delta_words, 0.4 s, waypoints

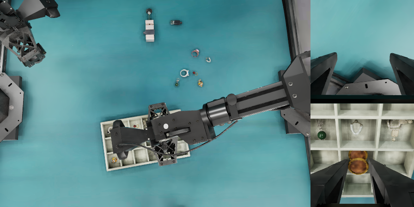R 21 758 61, 3 100 1, -18 0 98, 23. L -328 685 283, -1 100 -1, 61 0 -80, 63. Camera 794, 0 98 20, 100 0 0

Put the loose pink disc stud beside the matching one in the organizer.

R left 2 up 1 tipaway 0 close 11 L right 0 open 1
